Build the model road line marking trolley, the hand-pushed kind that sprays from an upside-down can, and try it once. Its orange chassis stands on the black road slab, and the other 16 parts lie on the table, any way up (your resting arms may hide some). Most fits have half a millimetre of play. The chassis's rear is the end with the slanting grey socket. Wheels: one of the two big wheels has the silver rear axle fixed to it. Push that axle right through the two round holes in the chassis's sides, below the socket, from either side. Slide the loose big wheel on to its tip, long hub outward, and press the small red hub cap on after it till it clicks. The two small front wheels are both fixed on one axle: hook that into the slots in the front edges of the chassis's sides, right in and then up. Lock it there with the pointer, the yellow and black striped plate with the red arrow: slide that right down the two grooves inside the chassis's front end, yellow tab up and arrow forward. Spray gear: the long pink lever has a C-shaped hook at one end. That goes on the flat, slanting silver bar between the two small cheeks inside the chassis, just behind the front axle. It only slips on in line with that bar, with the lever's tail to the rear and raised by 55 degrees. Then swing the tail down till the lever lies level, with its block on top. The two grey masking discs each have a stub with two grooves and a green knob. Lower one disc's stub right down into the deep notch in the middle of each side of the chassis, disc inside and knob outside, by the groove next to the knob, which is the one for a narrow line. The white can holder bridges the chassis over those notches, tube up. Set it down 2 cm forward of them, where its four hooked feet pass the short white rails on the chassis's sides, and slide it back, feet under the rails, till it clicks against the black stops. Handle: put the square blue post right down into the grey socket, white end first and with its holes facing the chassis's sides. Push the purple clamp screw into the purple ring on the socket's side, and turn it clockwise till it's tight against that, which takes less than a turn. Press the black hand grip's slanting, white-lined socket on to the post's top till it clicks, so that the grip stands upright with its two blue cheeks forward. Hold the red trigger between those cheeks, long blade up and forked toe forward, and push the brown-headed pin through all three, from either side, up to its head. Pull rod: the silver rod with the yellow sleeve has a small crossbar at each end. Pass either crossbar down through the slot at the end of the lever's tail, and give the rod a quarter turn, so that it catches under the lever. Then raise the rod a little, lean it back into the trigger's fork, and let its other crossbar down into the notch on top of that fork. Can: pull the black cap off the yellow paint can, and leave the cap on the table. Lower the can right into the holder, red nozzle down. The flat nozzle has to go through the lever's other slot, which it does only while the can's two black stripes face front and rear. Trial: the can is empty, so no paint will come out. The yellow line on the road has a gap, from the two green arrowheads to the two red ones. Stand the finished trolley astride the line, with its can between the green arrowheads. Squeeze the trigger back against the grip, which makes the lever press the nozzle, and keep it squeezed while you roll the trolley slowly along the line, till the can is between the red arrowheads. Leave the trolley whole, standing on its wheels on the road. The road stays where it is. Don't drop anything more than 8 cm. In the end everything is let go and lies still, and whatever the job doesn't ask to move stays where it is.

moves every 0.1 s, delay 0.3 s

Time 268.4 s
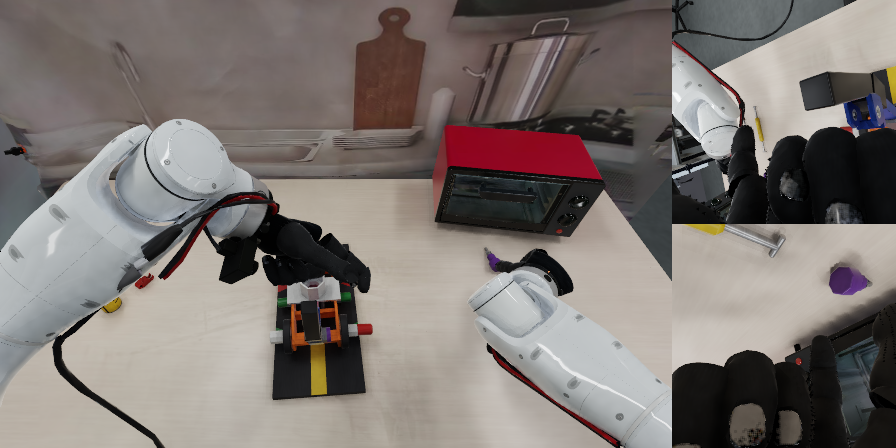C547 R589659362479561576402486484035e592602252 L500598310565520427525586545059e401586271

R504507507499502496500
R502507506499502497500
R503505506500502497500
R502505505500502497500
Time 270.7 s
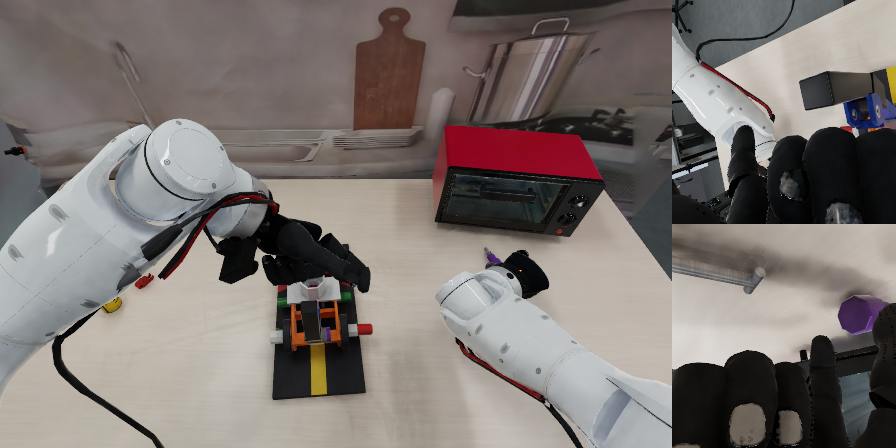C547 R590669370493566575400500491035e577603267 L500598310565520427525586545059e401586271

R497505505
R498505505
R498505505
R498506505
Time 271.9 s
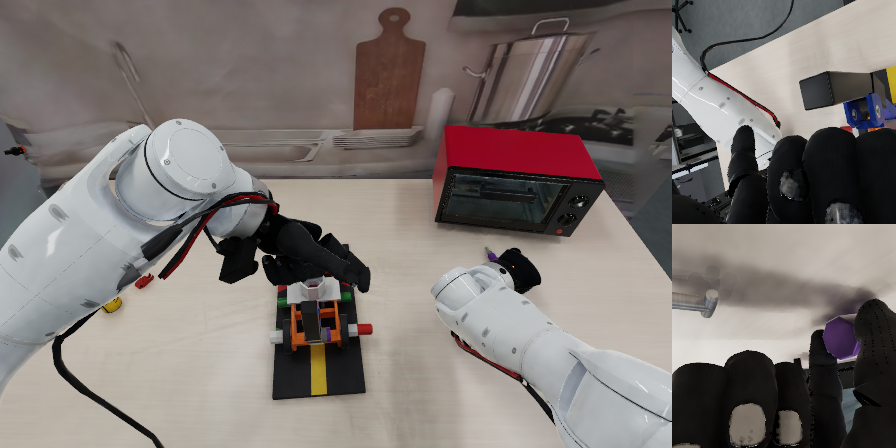C547 R590673374493566575400500491021e570600274 L500598310565520427525586545060e401586272

hold
hold
R498490498501498500490 L492494504503499499500
R495480497501495500490 L484489508506498499500
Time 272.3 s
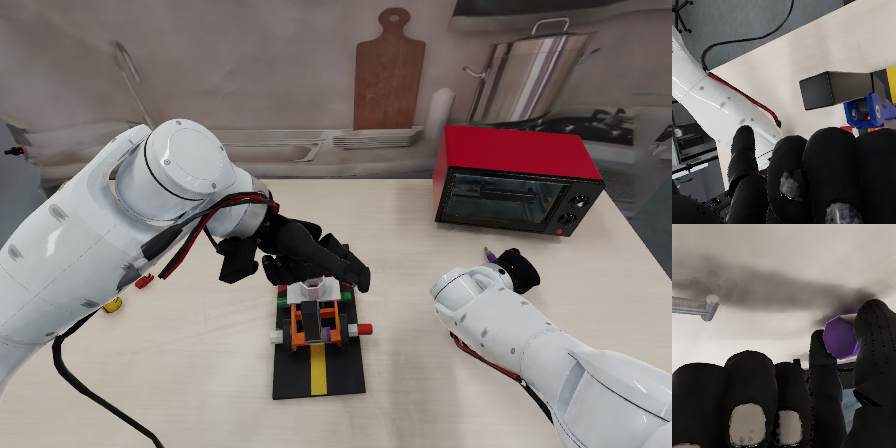C547 R590673374493566575400500491021e571600273 L500598310565520427525586545060e401586271

R484482490504489499490 L480486508511496499465
R472488484506484499490 L480486504515495498465
R478499485503489499490 L488492501510497499490
R479498486504489499490 L485497501510497499500
R473493484506485498490 L479499503515496498500
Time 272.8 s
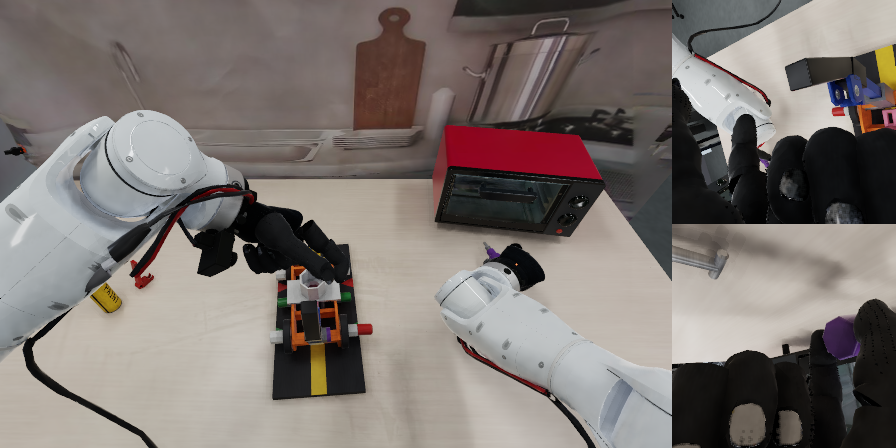C547 R584666371484562577403503478021e581600267 L493593313569529434524577559024e395585267

R482498485503489498490 L484499501510497499500
R480498485503489499490 L487506499510497499500
R474494483506485498490 L483512502515496498500
R481499486504489498490 L487511500509497499500
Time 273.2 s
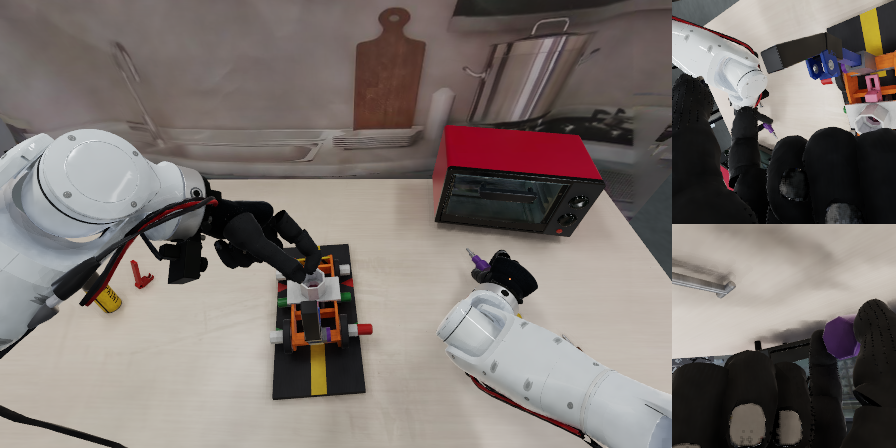C547 R577665366474558577407506464021e588600261 L487592314572537442522568570024e389585259

R481499485503489499490 L492515498509497499500
R475494483506485498490 L492520500514495498500
R482498486503489498490 L494517497508497499500
R481500485503489498490 L497517497509497499500
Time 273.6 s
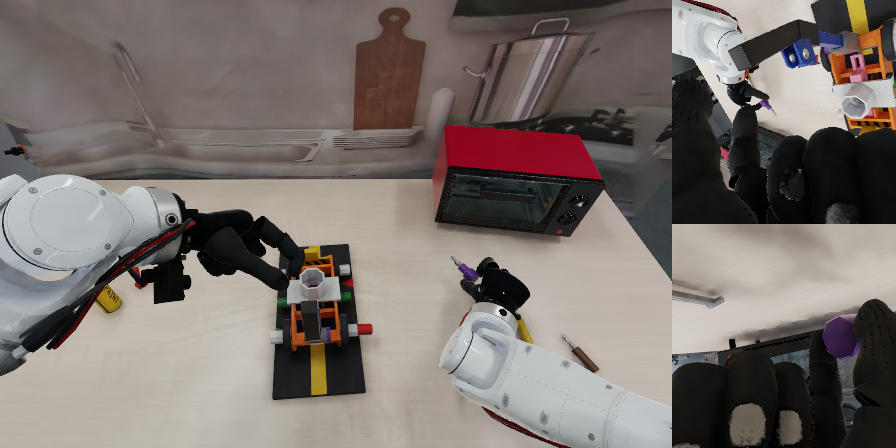C547 R569663360462554575414511449021e593599257 L482596315576545452520554582024e385586248

R475494483506485498490 L496521500515495499500
R482498486503490499490 L497518495508497499500
R483499486503490499490 L498518496508498499500
R475495483506485498490 L497522500514496499500
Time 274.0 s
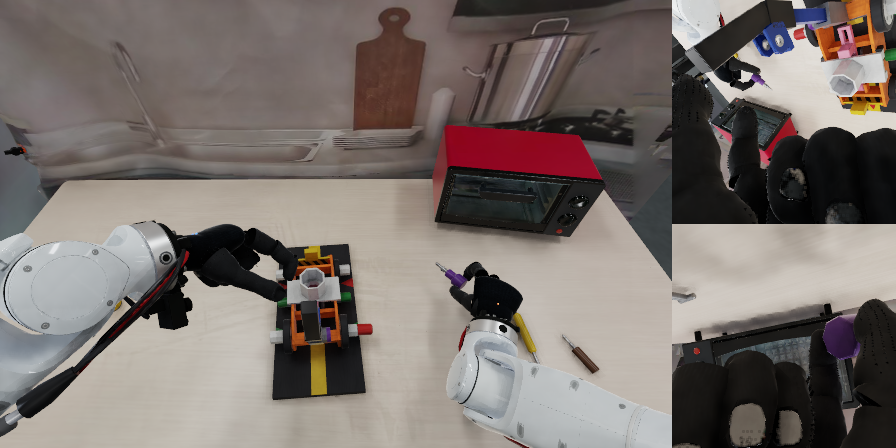C547 R560661355450550571426517435021e596597254 L480603316579551466515537592024e382586237

R482498487503489498490 L499519496508497499500
R482497487503489498490 L500521495507497498500
R475493485506485498490e504500493 L499523499514496498500
R483497488504490499490e502502492 L500521496507497499500
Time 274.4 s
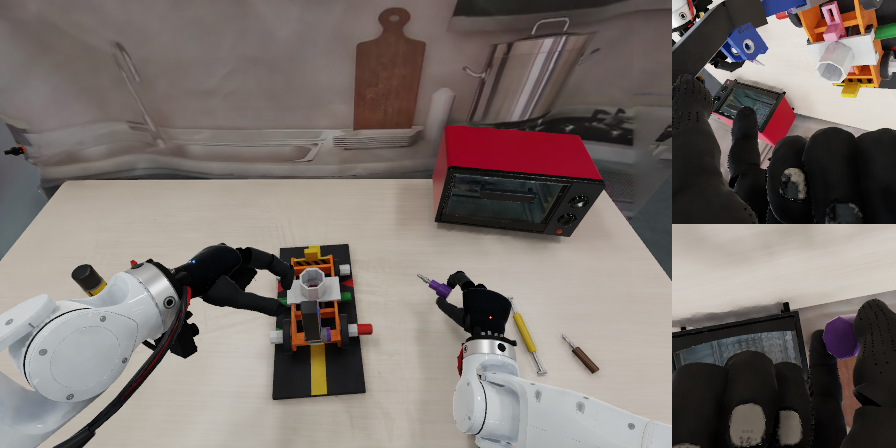C547 R551660348439547563439523424021e599596253 L479611315581554479511521597024e381587227

R485499487503491499490 L500521496507497499500
R477494484506485498490 L499523500514495498500
R483497488504490499490 L500522497507497498500
R484497489504490498490 L500523497507497499500
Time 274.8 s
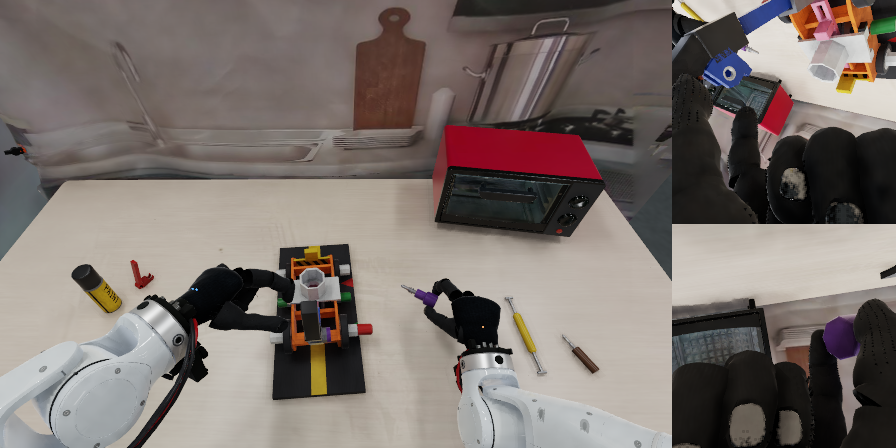C547 R543658343430545556452529417021e599596251 L478617315583555491507505600024e382588222

R475495484506485497490 L499523500515495499500
R483497488504490498490 L501522497508497498500
R484497489504490499490e500502497 L501523498507497498500
R476494485506485498490e500502498 L500524501514495499500
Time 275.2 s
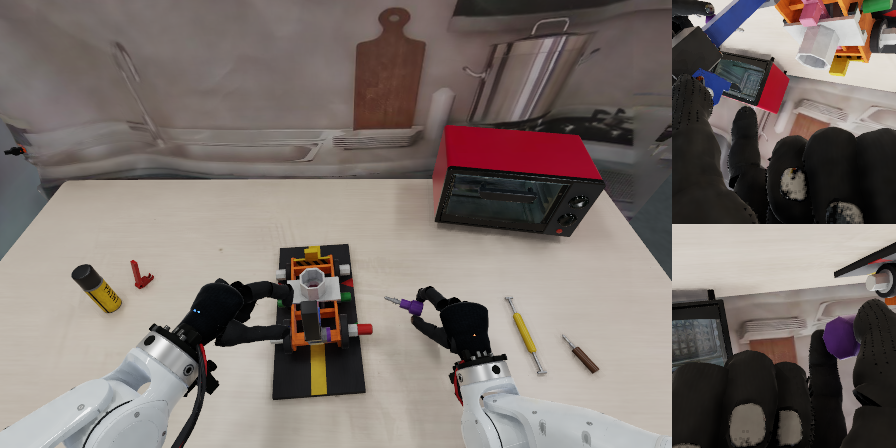C547 R532656336421543543472537412021e600595251 L478625316584553509500483599024e387593218

R485498490503491499490 L501522498508496499500
R486498492503492499490 L505518499504498499500
R481497489504489498490 L507514502506498499500
R481496490504490499490 L508515503505498499500
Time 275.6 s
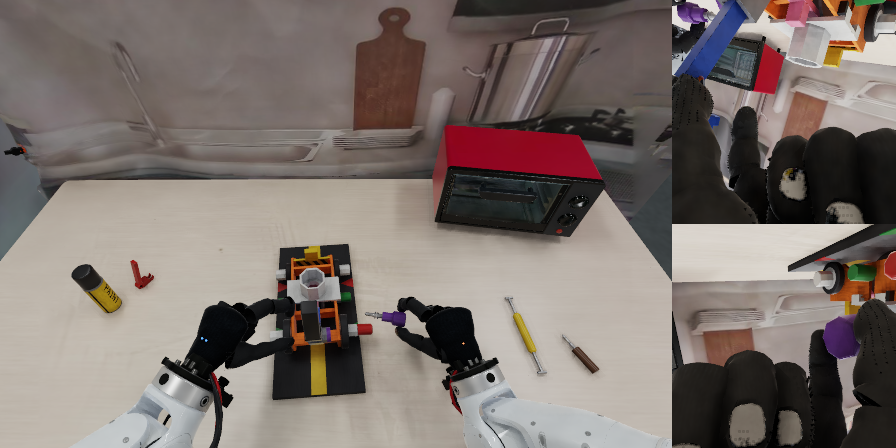C547 R526655331416542534486543411021e600595252 L478632316585550519496470595024e392599216

R489498494502494499490 L505510502503499500500
R490499496502495499490 L502504501
R489499497501496499490
R490499498501497500490e497504498
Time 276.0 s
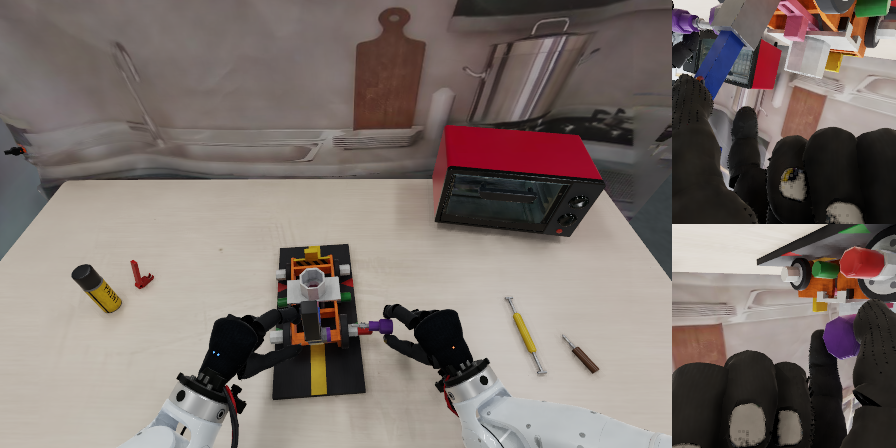C547 R519654327413543525498547412021e599595253 L481637316585547525493463593024e397603215

R491498497501497500490e498504497
R493499498501498500490
R493499499501498500490
R492499499501498500490
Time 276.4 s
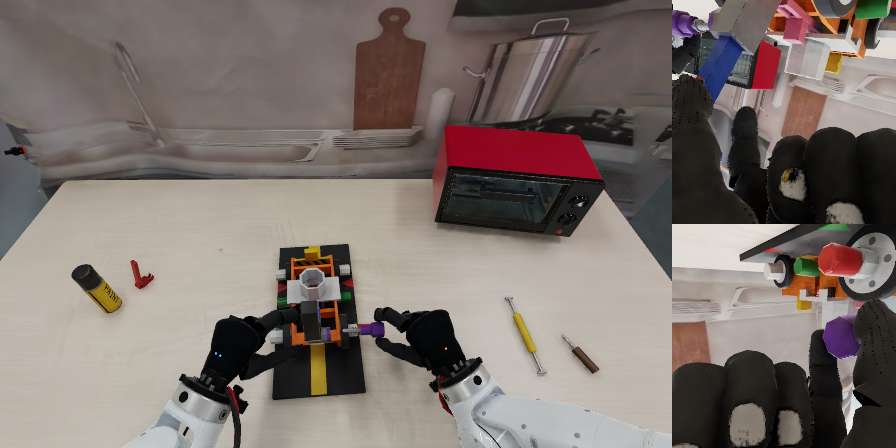C547 R515653326412543521503549413021e598596253 L481638316584547525493463593024e398604216

R493499499501498500490
R496499499
hold
hold
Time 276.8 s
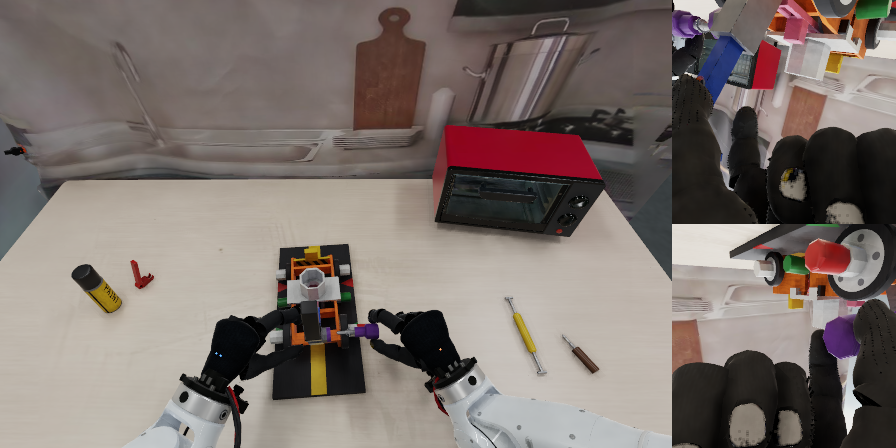C547 R513653325412543519506550413021e598596253 L481638316584547525493463593024e398604216

hold
L506503501
L511506503501499500500
L511507503
L506505502
L504504502
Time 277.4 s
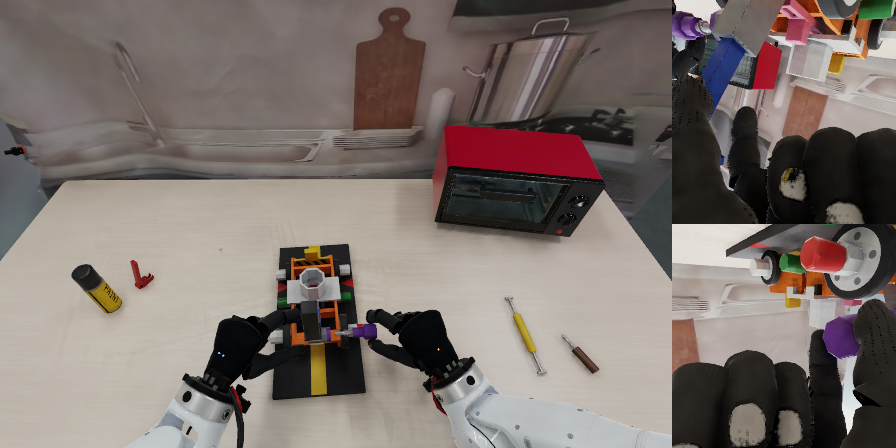C547 R512653325411543518506550414021e597596254 L483639317584547526493462592024e399605216

L505503502
L505503502
L505504502
L505504502
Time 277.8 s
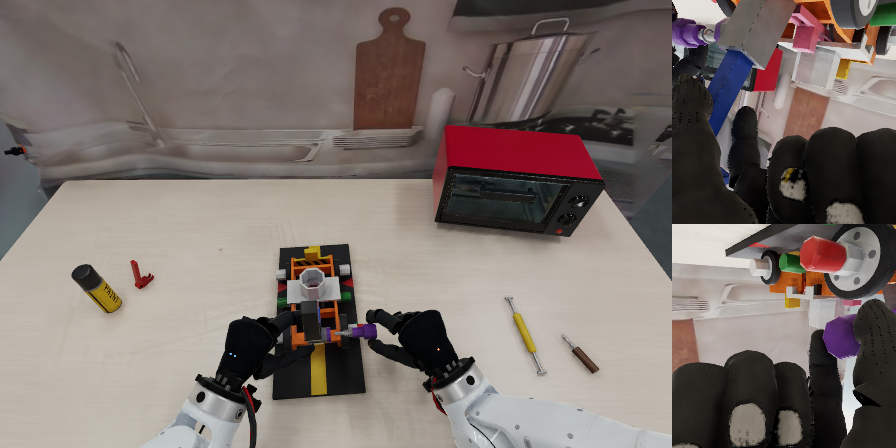C547 R512653325411543518506550414021e597596254 L486641318584547526492462592024e402607217

L506504502
L503503501
L501501500500500500474
L500500500500500500474
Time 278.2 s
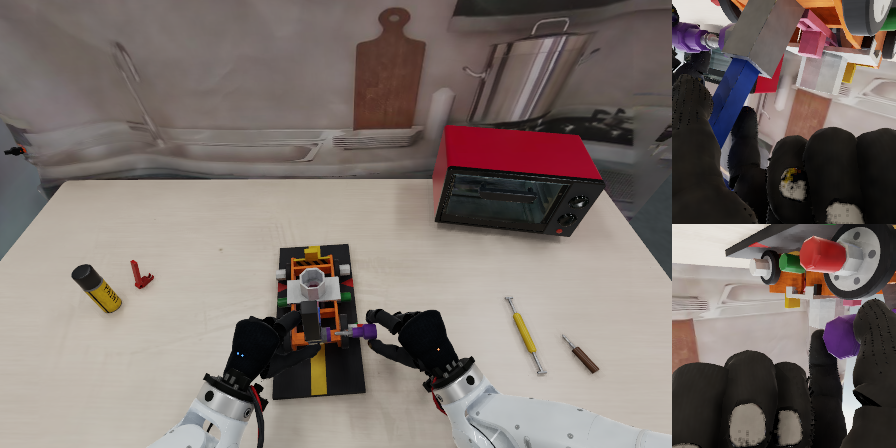C547 R512653325411543518506550414021e597596254 L488642318584547526492462592024e404608218

L500501500500500500494
L500501500500500500494
L500501500500500500494
hold
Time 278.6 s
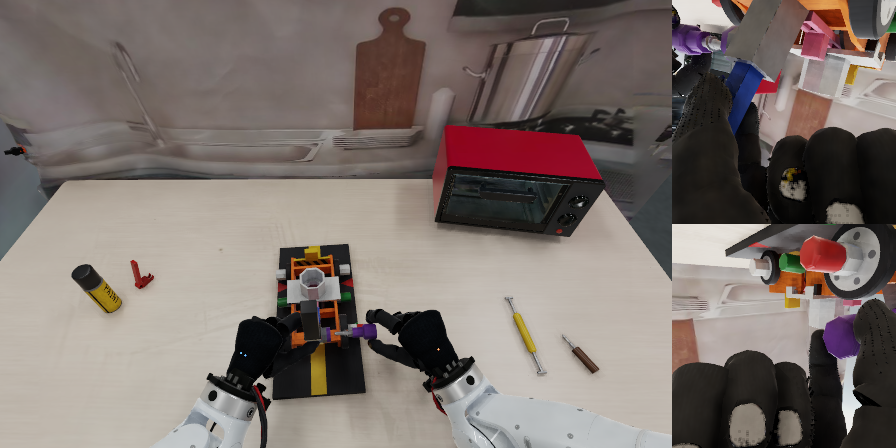C547 R512653325411543518506550414021e597596254 L489642318584547526492462592010e405609218

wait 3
R500501501500498499490
R499501501
R498501502
R494501500
R492501500
R491501499
